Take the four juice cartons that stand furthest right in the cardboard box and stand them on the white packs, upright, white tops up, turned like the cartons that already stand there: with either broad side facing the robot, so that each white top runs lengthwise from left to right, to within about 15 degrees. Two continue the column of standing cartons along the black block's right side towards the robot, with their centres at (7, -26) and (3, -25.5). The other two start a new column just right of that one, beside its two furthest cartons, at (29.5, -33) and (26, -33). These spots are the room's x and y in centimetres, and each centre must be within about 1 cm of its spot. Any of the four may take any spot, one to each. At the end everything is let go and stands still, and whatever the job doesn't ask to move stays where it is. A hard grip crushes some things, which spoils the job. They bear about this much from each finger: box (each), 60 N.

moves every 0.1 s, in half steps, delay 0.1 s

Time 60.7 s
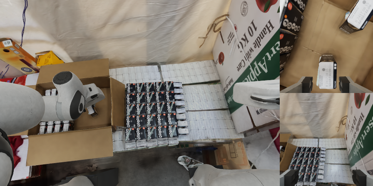C566 R569578289495583555600500508079e590593157 L434696314504600492587501550038e429555246

L504498500
L504498498
hold
hold
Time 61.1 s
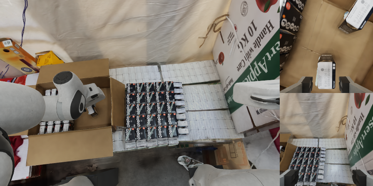C566 R569578289495583555600500508079e590593157 L434696314504600492587500549038e429555246

hold
hold
L499512497500500500517
L500522496500500500517
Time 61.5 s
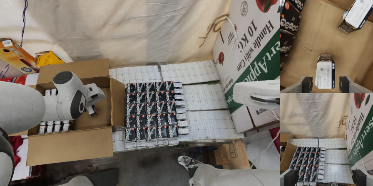C566 R569578289495583555600500508079e590593157 L434696314504600492587500549048e429555247

L500530496500500500508
L502528494
L502528494
L502526494
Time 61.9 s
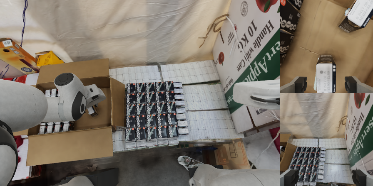C566 R569578289495583555600500508079e590593157 L435699314504600492587500549056e429556249

L502524497
L502524497
L502524497
L501520498
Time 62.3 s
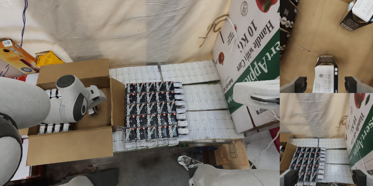C566 R569578289495583555600500508079e590593157 L435702314504600492587500549056e429557252

L501514498
L502510501
L502506501
L502504501
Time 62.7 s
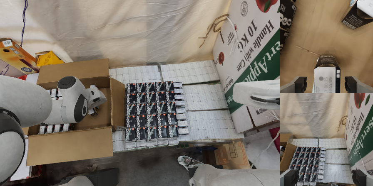C566 R569578289495583555600500508079e590593157 L435703313504600492587500549056e429558254

hold
hold
hold
hold
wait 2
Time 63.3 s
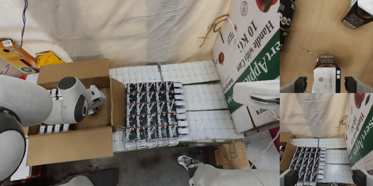C566 R569578289495583555600500508079e590593157 L435704313504600492587500549056e429558254

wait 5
L500500500500500500495
L500500500500500500495
L500500500500500500494
L500500500500500500494
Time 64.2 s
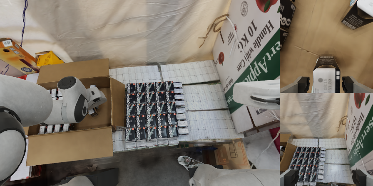C566 R569578289495583555600500508079e590593157 L435704313504600492587500549049e429558254

L500500500500500500495
L500500500500500500494
L500500500500500500494
L500500500500500500494
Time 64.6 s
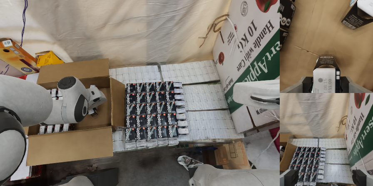C566 R569578289495583555600500508079e590593157 L435704314504600492587500549033e429558254

L500500500500500500494
L500500500500500500495
L500500500500500500494
L500500500500500500495
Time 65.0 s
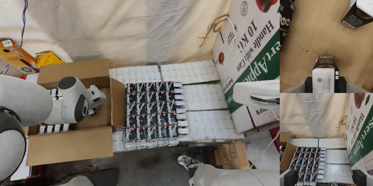C566 R569578289495583555600500508079e590593157 L435704314504600492587500549032e429558254

L500500500500500500495
L500478500500500500507
L500456500
L502426501
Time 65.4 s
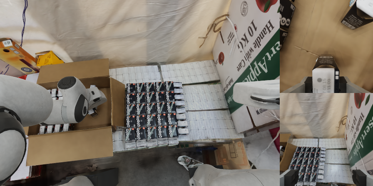C566 R569578289495583555600500508079e590593157 L435704314505600492587500549032e429558253

L504398500499498502500
L508378498
L511368493502494501500
L515368488503492502500
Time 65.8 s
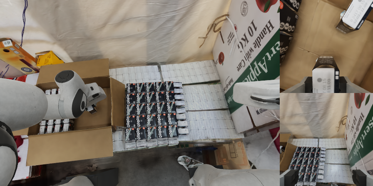C566 R569578289495583555600500508079e590593157 L436693316505599491587500549032e430555245

L515372484503488502500
L522378483501486503500
L530384483501484503500
L544396490501482503500
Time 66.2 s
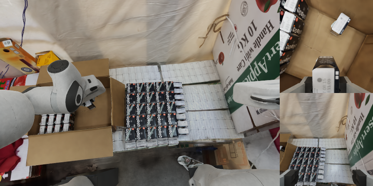C566 R569578289495583555600500508079e590593157 L439677317506600492586499552032e431551231

L555406495502480504500
L568424501501478506500
L576436503500476504500
L580452508500474504500
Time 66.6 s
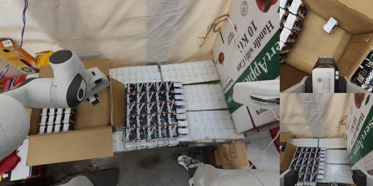C566 R569578289495583555600500508079e590593157 L449667319506600494581499558032e432550224

L581462511500474504500
L581474513500474504500
L582484516500474504500
L583494522498474503500
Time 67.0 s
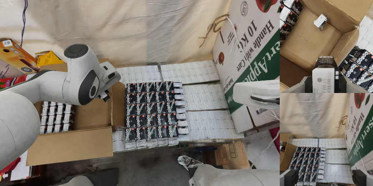C566 R569578289495583555600500508079e590593157 L463662321506600496575498566032e434550225

L583502526497474505500
L584506532497474505500
L583506533497474505500
L582506535498476506500
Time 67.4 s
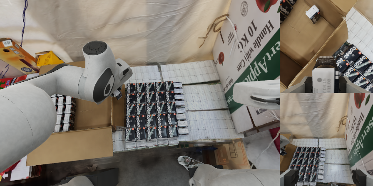C566 R569578289495583555600500508079e590593157 L477663324507600495568499574032e436551231

L579504536500476507500
L578504537502476508500
L577504539502476508500
L577504539504478509500
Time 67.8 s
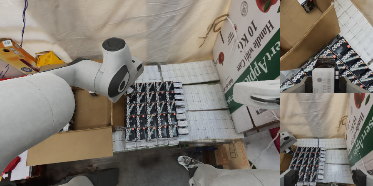C566 R569578289495583555600500508079e590593157 L491664327509599495560499580032e439553239

L579504540504478509500
L579504540504478509500
L579502543504478509500
L579502543504478509500
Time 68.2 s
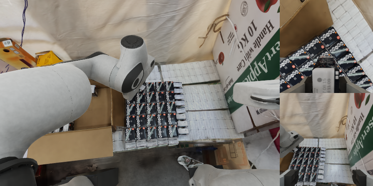C566 R569578289495583555600500508079e590593157 L505665331509599495552499586032e443557247

L579502543504476509500
L578500542502476508500
L578500542502476508500
L577498544502478511500
